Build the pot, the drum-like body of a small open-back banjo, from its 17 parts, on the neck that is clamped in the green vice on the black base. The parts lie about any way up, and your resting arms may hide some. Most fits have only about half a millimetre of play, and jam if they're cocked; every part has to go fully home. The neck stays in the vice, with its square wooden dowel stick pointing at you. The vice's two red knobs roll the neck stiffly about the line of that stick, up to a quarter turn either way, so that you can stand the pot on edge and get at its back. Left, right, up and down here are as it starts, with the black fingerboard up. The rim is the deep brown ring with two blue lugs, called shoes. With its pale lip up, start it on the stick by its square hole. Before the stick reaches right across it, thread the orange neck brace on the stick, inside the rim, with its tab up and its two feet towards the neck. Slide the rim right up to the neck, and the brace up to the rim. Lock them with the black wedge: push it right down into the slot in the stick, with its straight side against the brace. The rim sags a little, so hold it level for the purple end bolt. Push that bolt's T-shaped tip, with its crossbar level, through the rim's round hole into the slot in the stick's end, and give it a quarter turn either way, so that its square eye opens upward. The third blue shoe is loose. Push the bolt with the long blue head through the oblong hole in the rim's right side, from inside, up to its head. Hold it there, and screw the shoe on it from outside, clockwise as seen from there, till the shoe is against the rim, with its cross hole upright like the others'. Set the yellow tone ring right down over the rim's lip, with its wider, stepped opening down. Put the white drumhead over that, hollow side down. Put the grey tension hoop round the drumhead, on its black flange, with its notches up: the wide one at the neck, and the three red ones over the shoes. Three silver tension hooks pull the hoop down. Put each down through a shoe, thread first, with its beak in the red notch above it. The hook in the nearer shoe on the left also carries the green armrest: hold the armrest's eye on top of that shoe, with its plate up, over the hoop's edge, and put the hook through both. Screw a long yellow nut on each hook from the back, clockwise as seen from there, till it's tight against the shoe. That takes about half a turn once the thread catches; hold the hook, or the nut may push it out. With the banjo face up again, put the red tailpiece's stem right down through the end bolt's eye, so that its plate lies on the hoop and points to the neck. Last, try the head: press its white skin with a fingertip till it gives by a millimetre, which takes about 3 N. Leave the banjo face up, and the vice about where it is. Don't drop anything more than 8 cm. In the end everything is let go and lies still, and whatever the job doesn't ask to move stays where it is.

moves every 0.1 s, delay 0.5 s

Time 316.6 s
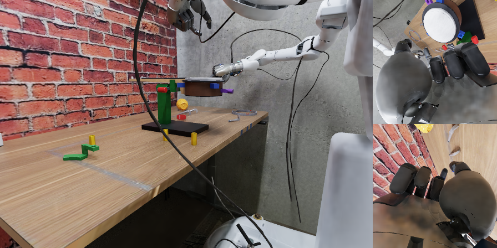C512 R541515584456580541589543512011e660462535 L516457451567569528433539563033e529463334

R537519504503497489500e507497498
R533516503502498491500e506498498
R528513501501499492500e505498499
R523509502501499494500e504498499
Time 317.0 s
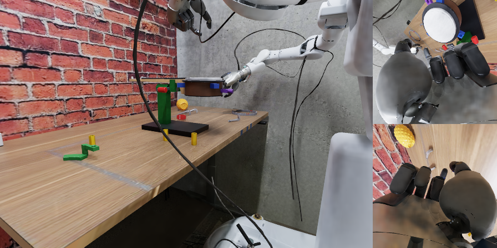C512 R560529585471585545595521523011e664461534 L516457451567569528433539563033e529463334

R517506502501499495500e502499500
R509503500e501500500
R503501500e500500500
hold
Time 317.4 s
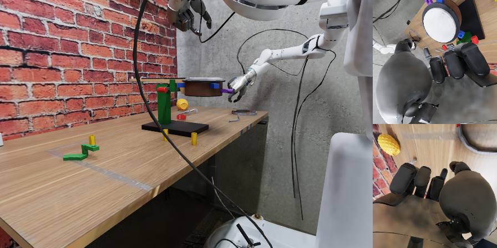C512 R574537587482586547596505527011e666460533 L516457451567569528433539563033e529463334

hold
hold
hold
R499503501500500500512
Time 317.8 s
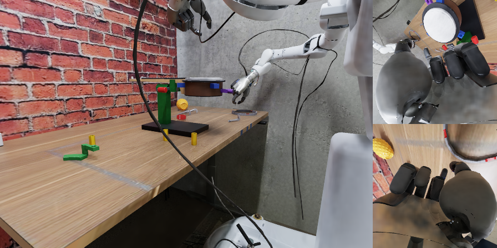C512 R580540587487587548596499528011e667460533 L516457451567569528433539563033e529463334

R499505502500500500512
R498506503499500500507
R498506504
R497506504
R497506503
R498503501
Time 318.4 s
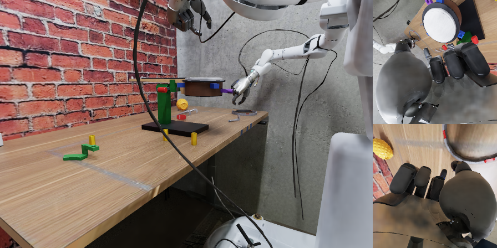C512 R580540588487587548596499528019e666460533 L516457451567569528433539563033e529463334

hold
hold
hold
hold
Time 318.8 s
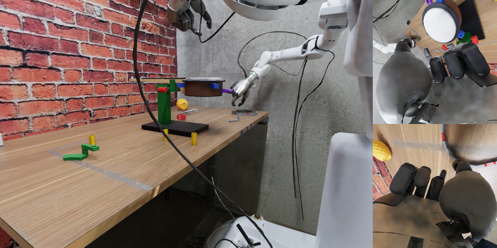C512 R580543589487587547596499528022e664461534 L516457451567569528433539563033e529463334

R497509505
R496517510
R496517509
R495512507
R496510507
R497510506
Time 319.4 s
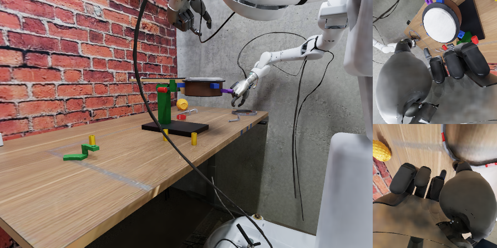C512 R579545590487587548596499528022e662462534 L516457451567569528433539563033e529463334

R497508505
R497507504500501500500
R498506504
R499507504
